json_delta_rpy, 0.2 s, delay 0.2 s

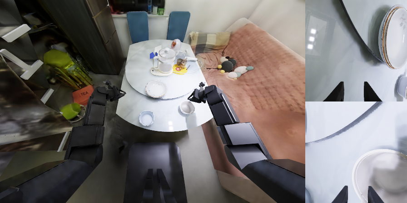R 545 -253 97, 25 41 -88, -21 -86 -46, 20. L 580 234 117, 47 -56 -68, 19 -69 70, 20. Base. Camera 218 25 636, 50 0 -87, -1 -100 0

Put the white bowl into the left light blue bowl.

{"right": {"position": {"x": -12.3, "y": -28.2, "z": 3.2}, "rotation": {"roll": -3.8, "pitch": -0.2, "yaw": 0.4}}}
